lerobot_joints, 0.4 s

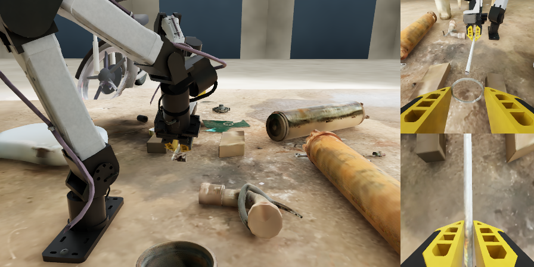R joints 47 71 40 -36 -23 -35, 129 -195 77, -5 53 -85, 100 -3 -8, 10. L joints -63 68 31 10 18 9, 120 88 156, 12 -90 -42, -99 -13 0, 46. Camera 251 -934 330, -9 95 -28, 100 10 0
{"right_j1.pos": 47.4, "right_j2.pos": 70.6, "right_j3.pos": 39.7, "right_j4.pos": -36.4, "right_j5.pos": -22.7, "right_j6.pos": -34.9, "right_grip.pos": 11, "left_j1.pos": -63.2, "left_j2.pos": 68.2, "left_j3.pos": 31.0, "left_j4.pos": 10.5, "left_j5.pos": 17.7, "left_j6.pos": 8.6, "left_grip.pos": 49}

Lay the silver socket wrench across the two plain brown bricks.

{"right_j1.pos": 44.8, "right_j2.pos": 74.2, "right_j3.pos": 44.8, "right_j4.pos": -35.2, "right_j5.pos": -30.2, "right_j6.pos": -44.4, "right_grip.pos": 0, "left_j1.pos": -64.7, "left_j2.pos": 72.5, "left_j3.pos": 31.6, "left_j4.pos": 13.7, "left_j5.pos": 16.6, "left_j6.pos": 7.6, "left_grip.pos": 41}
